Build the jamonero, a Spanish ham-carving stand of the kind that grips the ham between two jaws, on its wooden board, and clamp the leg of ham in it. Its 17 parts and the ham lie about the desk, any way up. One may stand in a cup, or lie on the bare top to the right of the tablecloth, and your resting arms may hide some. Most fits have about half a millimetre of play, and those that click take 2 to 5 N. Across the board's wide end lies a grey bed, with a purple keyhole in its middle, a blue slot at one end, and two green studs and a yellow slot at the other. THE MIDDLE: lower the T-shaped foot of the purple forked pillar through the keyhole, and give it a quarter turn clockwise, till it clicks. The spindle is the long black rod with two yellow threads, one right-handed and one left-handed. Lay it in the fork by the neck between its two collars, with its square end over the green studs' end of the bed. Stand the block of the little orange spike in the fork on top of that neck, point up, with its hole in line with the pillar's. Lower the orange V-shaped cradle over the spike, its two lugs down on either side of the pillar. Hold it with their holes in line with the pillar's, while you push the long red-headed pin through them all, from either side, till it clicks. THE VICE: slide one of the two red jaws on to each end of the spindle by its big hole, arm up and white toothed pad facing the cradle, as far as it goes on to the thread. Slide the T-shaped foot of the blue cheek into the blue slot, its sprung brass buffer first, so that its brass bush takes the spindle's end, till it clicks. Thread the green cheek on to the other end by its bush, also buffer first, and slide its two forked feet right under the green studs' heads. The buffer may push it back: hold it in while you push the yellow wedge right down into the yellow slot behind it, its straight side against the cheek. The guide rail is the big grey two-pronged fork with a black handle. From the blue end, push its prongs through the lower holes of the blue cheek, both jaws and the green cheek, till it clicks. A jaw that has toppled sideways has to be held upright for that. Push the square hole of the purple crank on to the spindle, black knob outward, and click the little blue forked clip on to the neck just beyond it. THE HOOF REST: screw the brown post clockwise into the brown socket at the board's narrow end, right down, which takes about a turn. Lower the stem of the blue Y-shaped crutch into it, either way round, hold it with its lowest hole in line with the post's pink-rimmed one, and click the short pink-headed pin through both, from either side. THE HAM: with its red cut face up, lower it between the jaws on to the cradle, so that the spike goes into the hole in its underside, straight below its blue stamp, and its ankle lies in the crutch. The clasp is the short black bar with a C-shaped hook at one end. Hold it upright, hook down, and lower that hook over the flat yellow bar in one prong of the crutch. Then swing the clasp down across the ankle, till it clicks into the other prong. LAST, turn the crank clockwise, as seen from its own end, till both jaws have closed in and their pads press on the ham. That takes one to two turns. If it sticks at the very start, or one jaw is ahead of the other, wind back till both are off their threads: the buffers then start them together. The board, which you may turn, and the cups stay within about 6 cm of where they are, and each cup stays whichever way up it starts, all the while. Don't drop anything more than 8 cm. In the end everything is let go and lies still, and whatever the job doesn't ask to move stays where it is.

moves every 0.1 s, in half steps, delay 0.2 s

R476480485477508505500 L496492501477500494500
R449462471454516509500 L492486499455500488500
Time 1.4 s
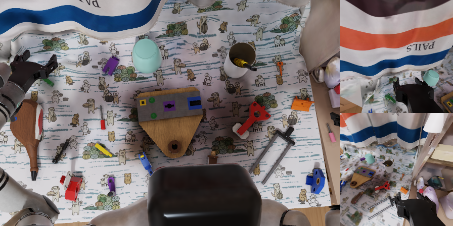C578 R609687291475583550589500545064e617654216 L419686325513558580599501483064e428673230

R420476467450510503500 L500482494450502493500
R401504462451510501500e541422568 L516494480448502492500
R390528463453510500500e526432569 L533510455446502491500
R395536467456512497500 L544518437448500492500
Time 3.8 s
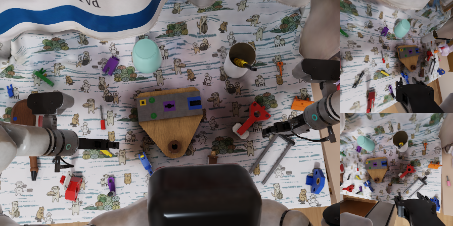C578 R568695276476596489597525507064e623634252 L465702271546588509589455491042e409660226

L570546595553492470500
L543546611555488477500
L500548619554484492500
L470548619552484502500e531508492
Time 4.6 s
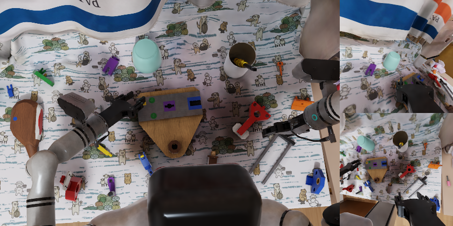C578 R568695276476596489597525507064e623634252 L475722310558549565582463456042e434675205

L394546560533490527500e493504544
L393544549530492528500e489502555
L432524529518494515500
L487502512
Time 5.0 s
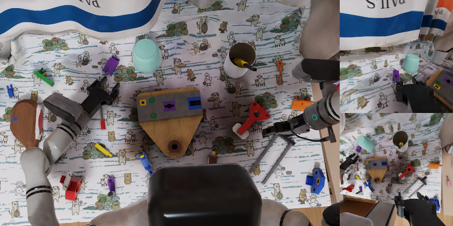C578 R568695276476596489597525507064e623634252 L456731322546541579588491454042e435676211

L511496504
hold
hold
hold
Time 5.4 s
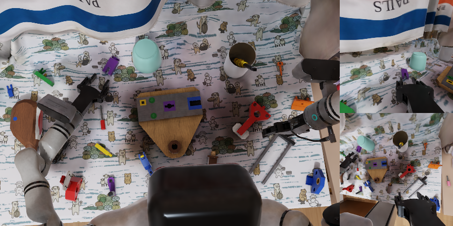C578 R568695276476596489597525507064e623634252 L447734326541538583590500456042e434677217

L509506516
L515510529498502499500
L518508532
L511506523
L507506517
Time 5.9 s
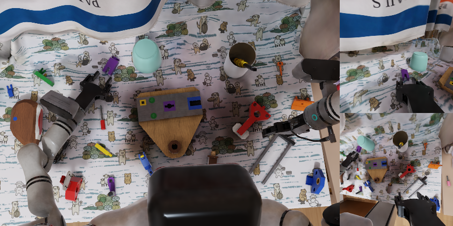C578 R568695276476596489597525507064e623634252 L448736328541538583590499456042e434677219

L507506515
L507506515e489496513
L506504513e487496512
L500504513
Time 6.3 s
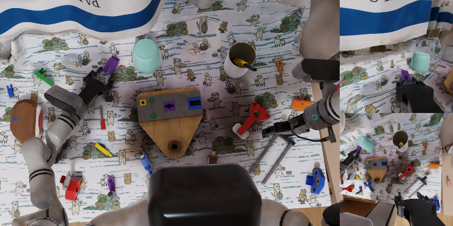C578 R568695276476596489597525507064e623634252 L451737332542539582589499455042e434677224

L501504509
L503502510
L503504510
L502502507500500500460
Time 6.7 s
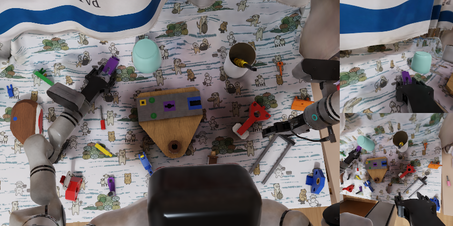C578 R568695276476596489597525507064e623634252 L451738334542539582589499455042e433676226

L503500503500500500460
L500500500500500500470
L500500500500500500471
L500500500500500500471
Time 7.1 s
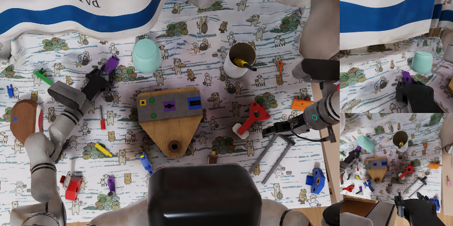C578 R568695276476596489597525507064e623634252 L452738335541539582589500455030e433676227

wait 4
L497474497501504509490
L494446494500506517490
L485450482501514539490
L479470469501522556490
L488474464504528559490
L495474462504530559490
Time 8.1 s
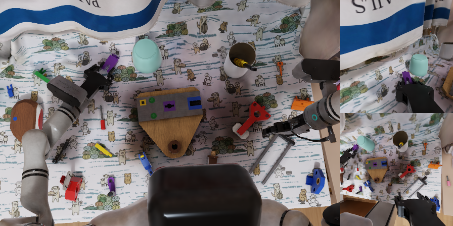C578 R568695276476596489597525507064e623634252 L453729333541545579584514448030e426674220

L506476460503532556490
L512474460503536556490
L524480458503538552490
L528482457503538550490
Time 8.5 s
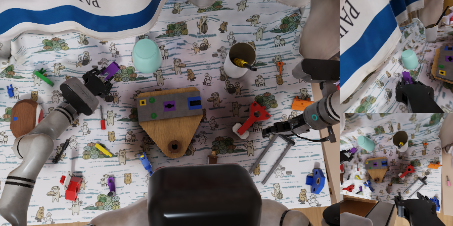C578 R568695276476596489597525507064e623634252 L454723326537559572560544433030e416667215

L534482459502538547490
L539480461504540548490
L543482464505542546490
L544486465503542546490
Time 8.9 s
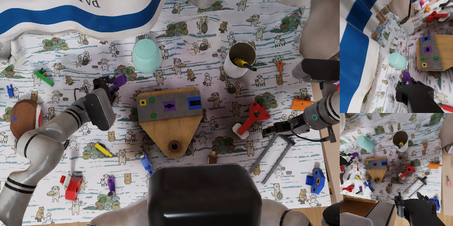C578 R568695276476596489597525507064e623634252 L461720317533570563521560422030e413665217

L547486470503542546490
L550484473502544543490
L553486477502544541490
L554488479502546541490
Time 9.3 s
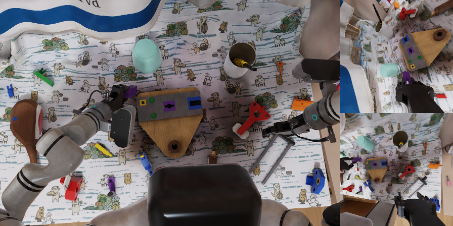C578 R568695276476596489597525507064e623634252 L470717309526580554477560423030e413665228

L557490482502546541490
L558488487502546541490
L561492490500546540490
L560496492498548540490
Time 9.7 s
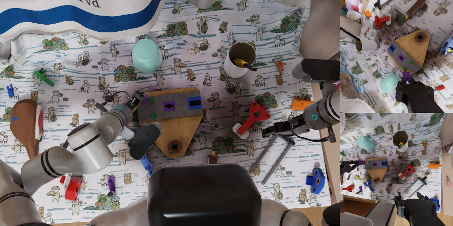C578 R568695276476596489597525507064e623634252 L480716304518586547438547437030e420662247

L561498494497548539490e585460588
L561498496497546539490
L559500502497546539490
L558504504494546540490
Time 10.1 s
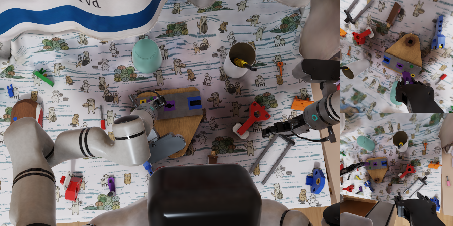C578 R568695276476596489597525507064e623634252 L491716302506591541411523462030e436657265

L540522506495530526490
L525538502499516510490
L506528500499506504490e506490506
L504510499e502482511
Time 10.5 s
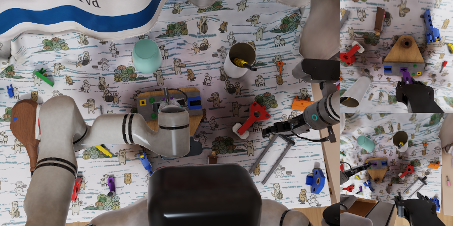C578 R568695276476596489597525507064e623634252 L500718303496592538401502485030e451650273

L503498503
hold
hold
hold
